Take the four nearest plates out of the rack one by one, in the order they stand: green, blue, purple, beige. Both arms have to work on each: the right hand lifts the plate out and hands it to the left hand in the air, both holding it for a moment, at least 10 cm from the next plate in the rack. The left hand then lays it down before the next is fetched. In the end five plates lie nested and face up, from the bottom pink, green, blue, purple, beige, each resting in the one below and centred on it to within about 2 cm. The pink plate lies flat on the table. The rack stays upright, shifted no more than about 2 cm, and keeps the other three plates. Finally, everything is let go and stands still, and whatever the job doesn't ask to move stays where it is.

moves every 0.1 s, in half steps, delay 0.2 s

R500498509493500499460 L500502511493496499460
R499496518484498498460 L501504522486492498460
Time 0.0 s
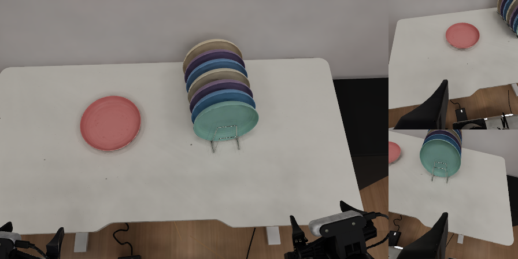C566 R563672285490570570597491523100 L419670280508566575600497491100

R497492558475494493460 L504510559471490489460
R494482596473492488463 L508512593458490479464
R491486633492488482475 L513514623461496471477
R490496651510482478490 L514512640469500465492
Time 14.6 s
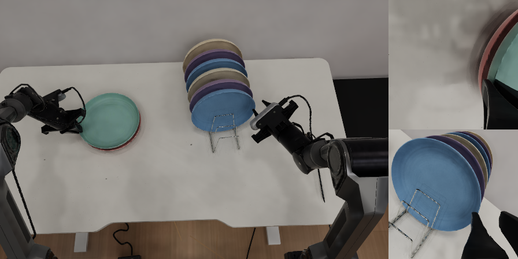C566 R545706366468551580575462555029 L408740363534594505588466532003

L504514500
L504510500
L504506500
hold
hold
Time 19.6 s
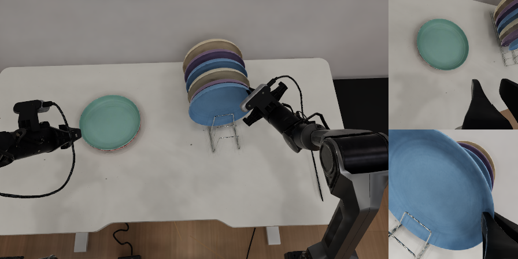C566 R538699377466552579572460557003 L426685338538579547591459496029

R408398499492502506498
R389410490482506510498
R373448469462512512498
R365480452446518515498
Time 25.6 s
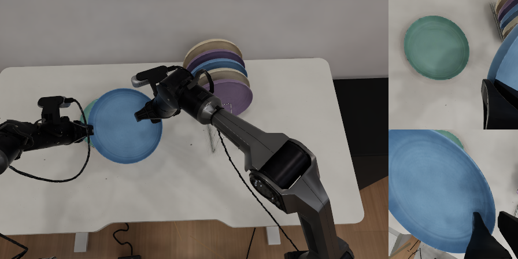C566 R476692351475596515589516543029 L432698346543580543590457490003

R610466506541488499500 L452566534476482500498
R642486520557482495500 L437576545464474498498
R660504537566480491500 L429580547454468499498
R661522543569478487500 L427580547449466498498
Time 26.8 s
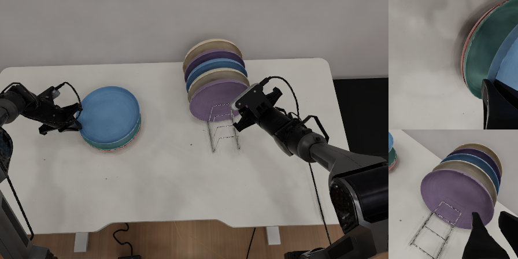C566 R535696368471562573577470556029 L411731361538592509582461542003

R522542534511490500500 L495500502
R504520520506492499500 L495500502
R500512509504494498500 L493500503
R503510501 L495500502
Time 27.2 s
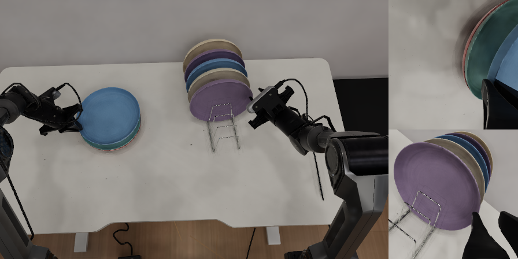C566 R543704375467554577574465557029 L411731361539592509582462542003

R504510498 L495500502
R505510498 L495500502
R505510498
R505508498
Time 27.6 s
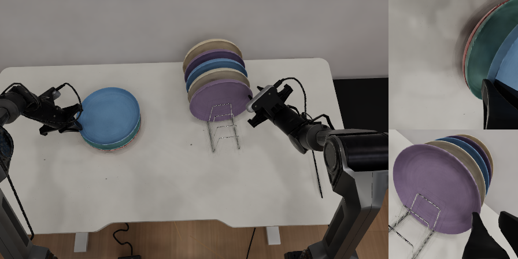C566 R543705376466553578573464557029 L411731361538592509582462542003

R501506497
hold
hold
hold
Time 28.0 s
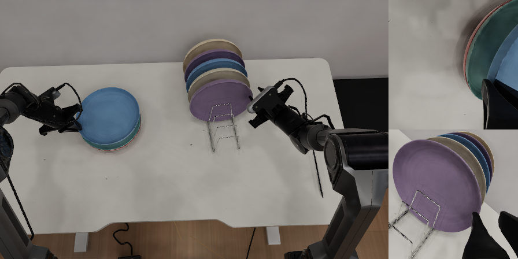C566 R543705376466553577573463558029 L410731361538592509583462542003

hold
L498512501499500503498
L498526501497498503498
L497538503
L498546501
L501538502
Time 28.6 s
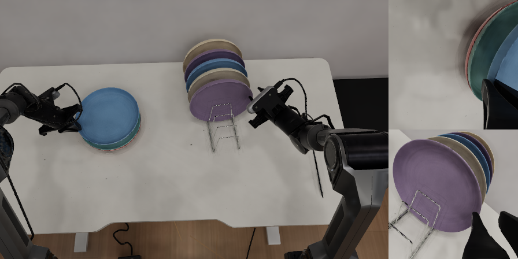C566 R543705376466553577573463558029 L410733361537593509583463543003

L503528503
L504516505
L504508505
L506506504
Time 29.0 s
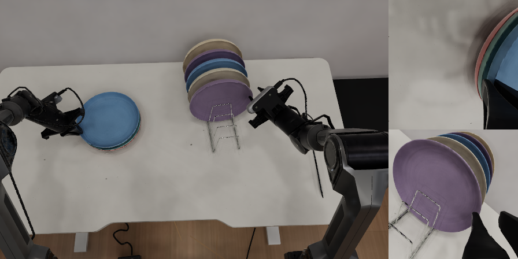C566 R543705376466553577573463558029 L409738360535593508582465544003

L506504504
L506504504
L506504504
L506504504
L503502503
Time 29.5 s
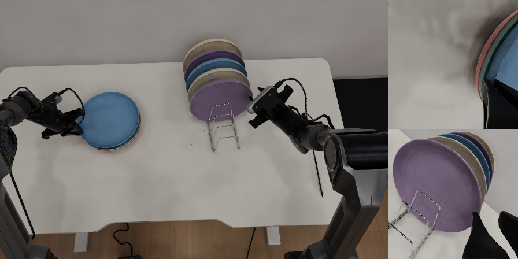C566 R543705376466553577573463558029 L409739361535593508582465544003

hold
hold
hold
hold
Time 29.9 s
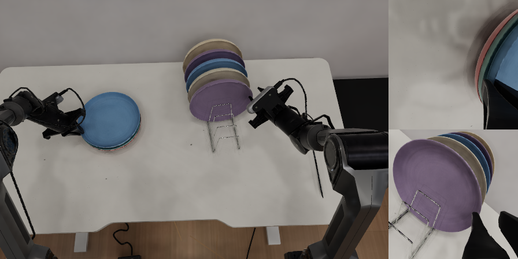C566 R543706376466554577573463558029 L409739361536593508583464544003

hold
L500498500499500503528
L500498500499500503528
L496484495501500502519
L492472491
L493436475510506502500
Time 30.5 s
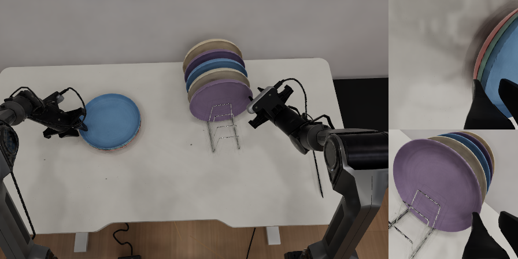C566 R543706376466554577573463558029 L410739362536593509583464543028

L499406457517510504500
L510388439528516503500
L519384435537518504500
L529386432541522504500
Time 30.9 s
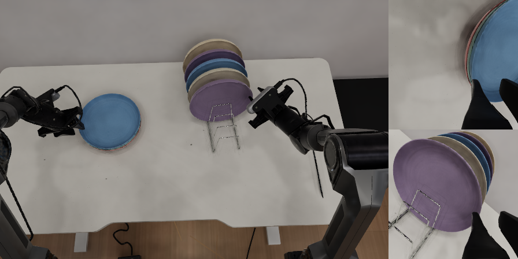C566 R543706376466554577573463558029 L410728358535593513585462537030

L534388433544522505500
R496508515 L540390432544522505500
R491516528 L545392432544522505500
R483520547503502501500 L544402441537518505500
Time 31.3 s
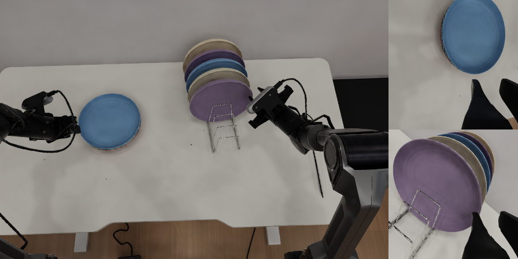C566 R543706376466554577573463558029 L416707348537588530589457517030

R477520558 L543410448532516503500
R483514551 L535434465521510502500
R489508540 L526456475511508500500
R496502526 L517482484
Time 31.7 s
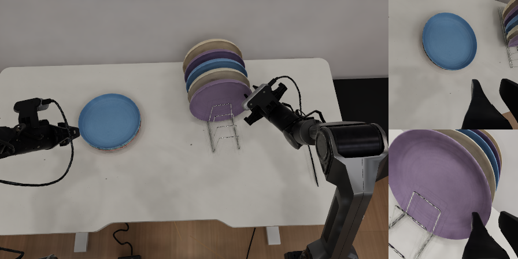C566 R540711381465554577573464558029 L423689341538581546591458499030

R500498515 L511496484
R502496510 L505504487
R502494510 L505504487
R502494510 L504504489
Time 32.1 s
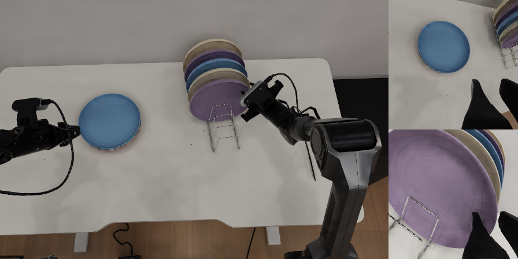C566 R539712384465553577573464558029 L425685340538578549591459495030

R502494510 L504506489
R501496508 L504506489
R502498504 L503504492
L502502495
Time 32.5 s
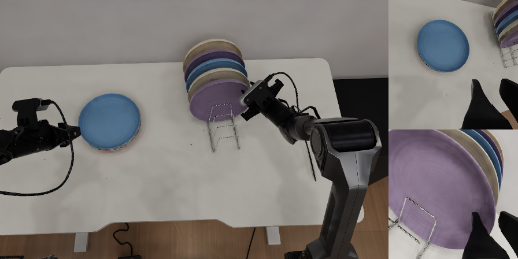C566 R539712385466553577573463557029 L425685339539579548591458495030

hold
hold
hold
R500500500502500499471
R501500502502500499471
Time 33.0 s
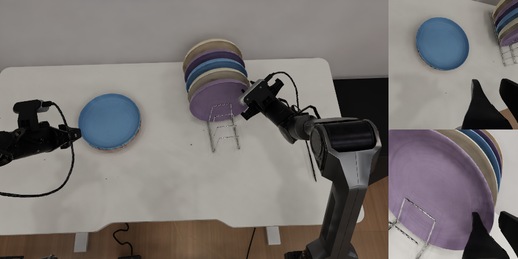C566 R539712385466553578573463557029 L426685338539579547591458495030

R500498500502500499485
hold
hold
hold
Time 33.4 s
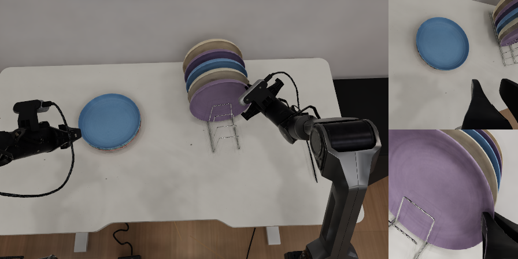C566 R540712385467553578573462557003 L426685338539579547591458495030

R499486498505500502498
R498474496511500504498
R493446499511500504498
R486420502510498502498
R473396503507498501498
R461388502
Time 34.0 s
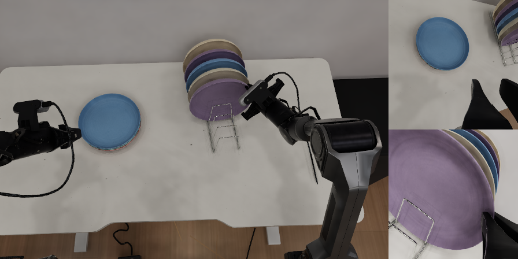C566 R539709385467551579573461556003 L426685338539579547591458495030

R443382505
R429376507
R405390492493502505498
R387406476482506508498
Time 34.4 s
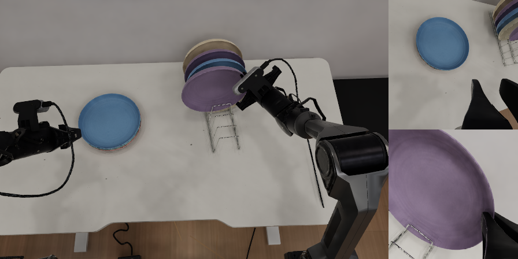C566 R533693386466550580572460556003 L426685338539579547591458495030

R373444451460512513498
R371474434444518516498
R377502419432524515498
R382516410424524511498
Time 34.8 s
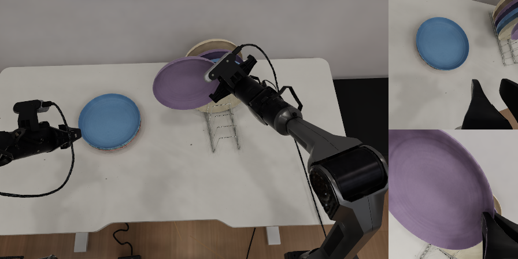C566 R513683381467560573574469559003 L426685338539579547591458495030

R386530406421526509498
R389540402419524505498
R400538406425522503498
R411532412432520499498
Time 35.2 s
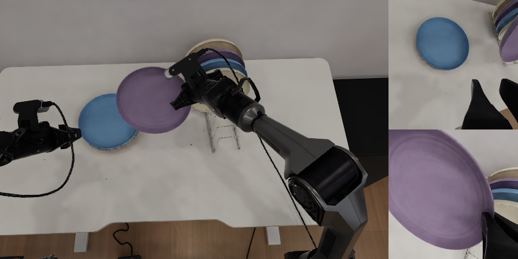C566 R489687365471585543583500555003 L426685338539579547591458495030

R438520433451514498498
R459512452464510498498
R481502476482506499498
R494494492491504500498
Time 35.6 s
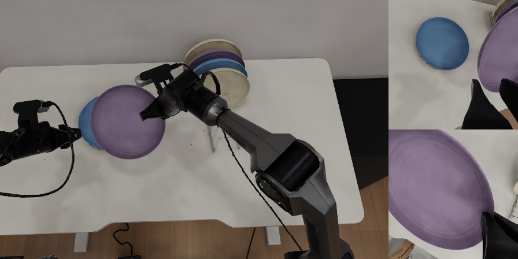C566 R477692353475595519587514547003 L426685338539579547591458495030

R500490500
R501490502
R503490501
R503490501
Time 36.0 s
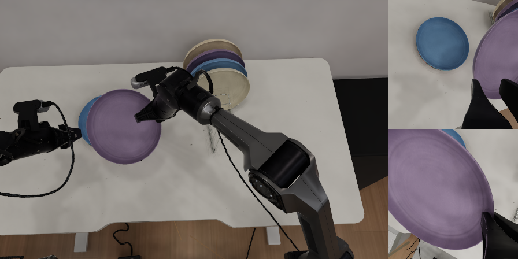C566 R475693351476596514588516545003 L426685338539579547591458495030

R503492501
R501492502
R501494502
R501494502
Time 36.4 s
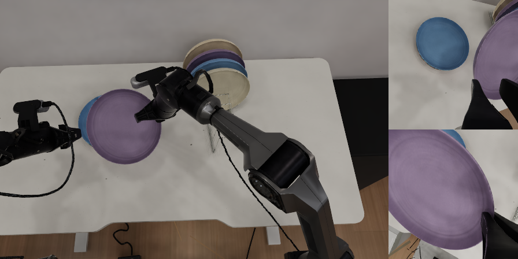C566 R475693351476596513588516544003 L426685338539579547591458495030

R501496502
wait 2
L503512507498502501500
L506522515496504502500
L511538526496506502500
L513550536496506502500
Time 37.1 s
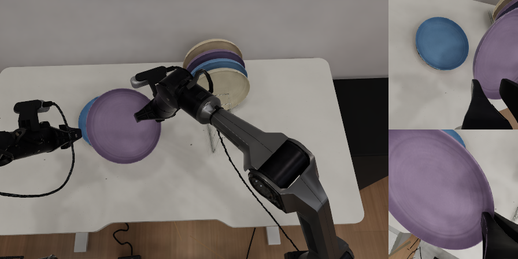C566 R475692351476596513588516544003 L426686338540579546591458495030

L514548542
L515544544
L512532536
L507522530
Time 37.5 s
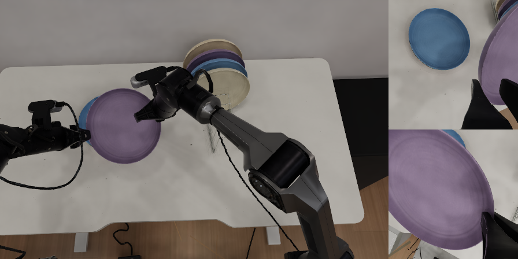C566 R475692351476596513588516544003 L429694341541581542590458493030

L503512521
L498506516
L497502512
L496502511
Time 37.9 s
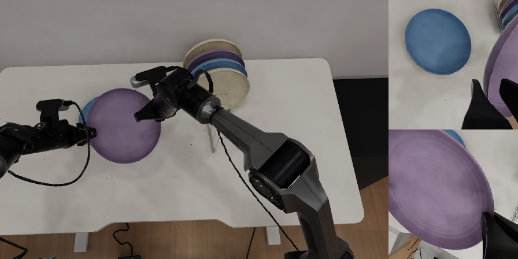C566 R475692351476596513588516544003 L431697344541581542590458493030

L496502511
L496502511
L498500510
L499500507
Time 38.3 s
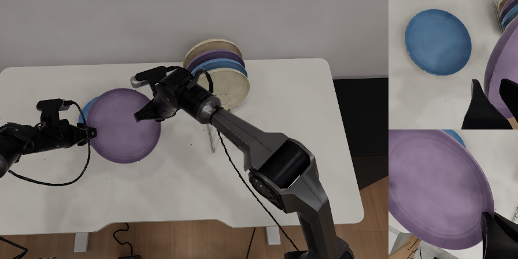C566 R475692351476596513588516544003 L431698344541581542590458493030

L499500503
hold
hold
hold
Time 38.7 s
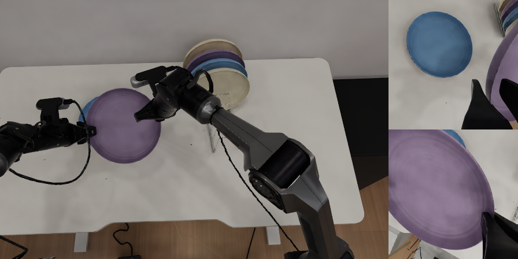C566 R475692351476596513588516544003 L431698345541581543591458493030

L500500500497502499470
L500500500497502499470
L500500500497500499485
hold
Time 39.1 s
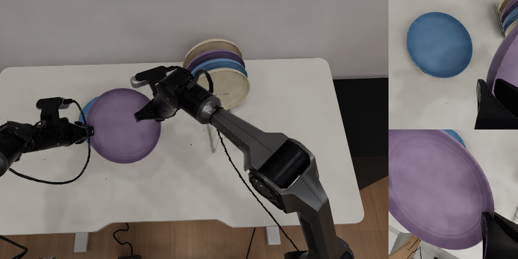C566 R475692351476596513588516544003 L431698346541580543591458493009

hold
hold
hold
hold
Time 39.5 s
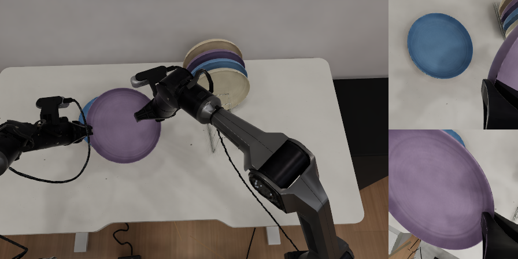C566 R475692351476596513588516544003 L430698346540581543591459492003

hold
hold
R500500500503500501528
R502498499503500501528
R513486499505500502519 L496510502
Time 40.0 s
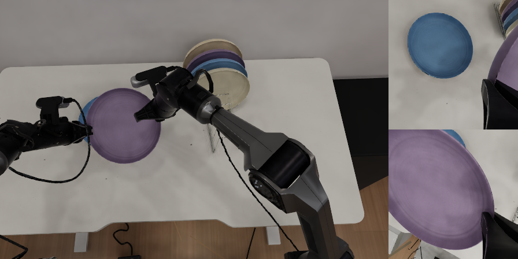C566 R475692351475596514588517544010 L430698346540581543591459493003

R525484493506500499500 L490520507497498499498
R571484502523496498500 L474542520488492499498
R611484514542494497500 L459560536479486496498
R645502537559488494500 L444566551468478497498
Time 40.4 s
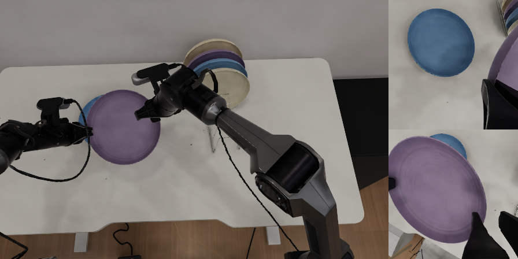C566 R477687350472595517588518544029 L430701346540582541591458495003

R657520553566484491500 L435568555459472496498
R657538560565482489500 L435568555452468495498
R653548560562482486500 L436568552449468494498
R647554562556482488500 L448568545455472496498
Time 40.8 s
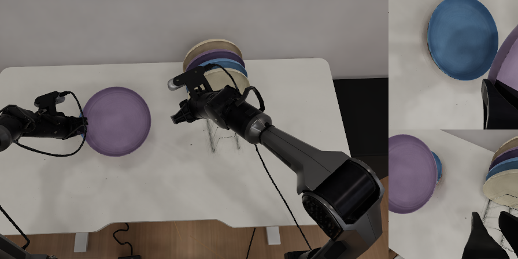C566 R500686356472586543586502551029 L420713353538588529589457514003

R641558563552482490500 L457566536462476497498
R631564565547482492500 L473550523477486497498
R626574567541482495500 L486536513488494499498
R601582567535484500500 L496514506
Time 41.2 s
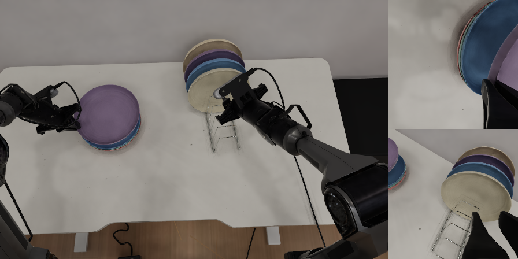C566 R525692368472569567582481554029 L411727360537592512584462540003

R581584565529484502500 L498502505
R541568550521486504500 L501494506
R514546542514488502500 L499492507
R499528522507492501500 L499492507
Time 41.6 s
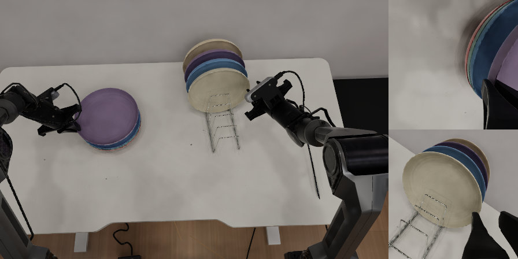C566 R543703380467554577579471554029 L410731360537593508583463543003

R494520507502494499500 L501492506
R498520496 L500494504
R500520496 L500496504
R500520496 L499496503
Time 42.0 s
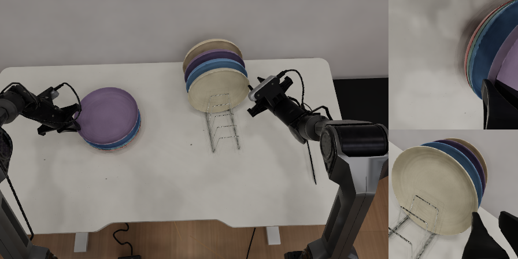C566 R543705385463549579578469555029 L410730360537593509583463543003

R500520496 L501496502
R500516496
R500510496
R499504498
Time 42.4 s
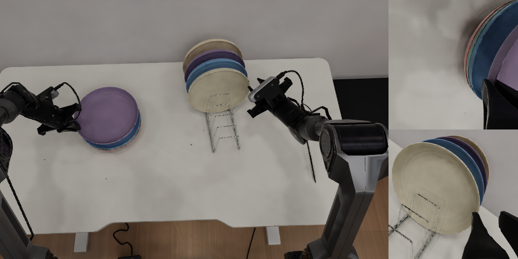C566 R543707385463549579577469556029 L410730360537593509583463542003

hold
hold
hold
hold
hold
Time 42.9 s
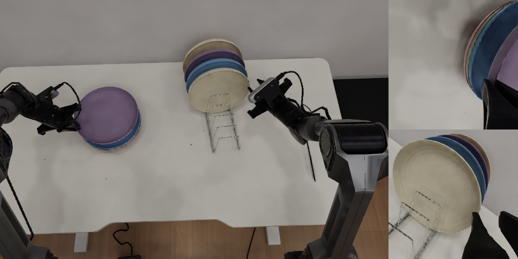C566 R543707384463550578577469556029 L410730361537593509583463542003

hold
L502514499
L502528499499498503498
L501542502
L502554499
L503548497
L503538497
